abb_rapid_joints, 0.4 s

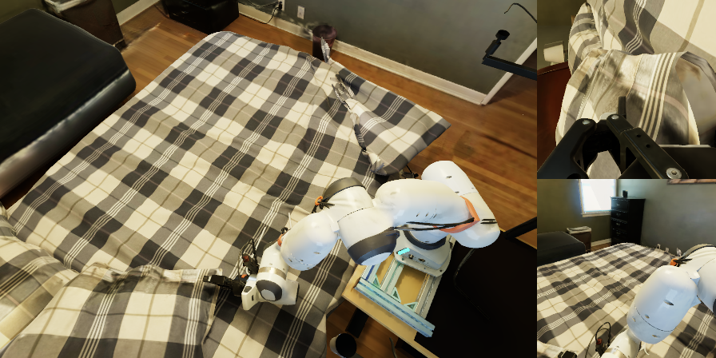R joints 49 63 3 -95 -150 123 75, 536 543 77, 88 41 -26, -24 -12 -96, 65. Camera 228 586 1203, 29 -41 -86, -81 -58 0
MoveAbsJ [48.9,63.5,3.4,-95.0,-150.0,122.9,75.0], vmax, fine, tool0;
g_MoveTo 64.7;

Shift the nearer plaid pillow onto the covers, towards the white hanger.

MoveAbsJ [49.0,59.5,3.3,-98.3,-148.5,123.8,72.1], vmax, fine, tool0;
g_MoveTo 25.6;
